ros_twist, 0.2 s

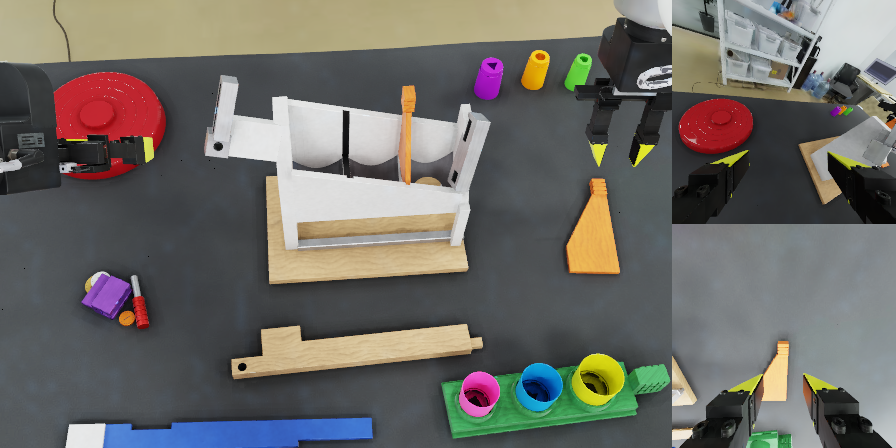R 719 -315 85, -32 3 -95, -7 -100 -1, 40. L 690 274 183, 55 -50 -67, -33 -86 38, 85. Camera 182 68 842, 52 -3 -85, -7 -100 0

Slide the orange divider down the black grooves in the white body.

right_twist: {linear: {x: 0.040, y: -0.011, z: -0.024}, angular: {x: -0.02, y: -0.02, z: -0.02}}
right_gripper: {position: 0.039}
left_twist: {linear: {x: 0.000, y: 0.000, z: 0.000}, angular: {x: 0.00, y: 0.00, z: 0.00}}
left_gripper: {position: 0.085}
